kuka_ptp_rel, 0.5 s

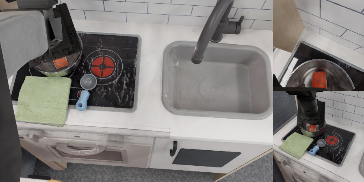R joints 7 111 66 -13 -10 -15, 415 73 87, 49 24 -84, 43 -90 -1, 58. Camera 84 -128 675, 40 3 -91, 7 -100 0

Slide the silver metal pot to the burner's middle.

PTP_REL {A1 0.44, A2 -0.12, A3 -0.20, A4 0.18, A5 0.21, A6 0.38}
GRIP(60.3)
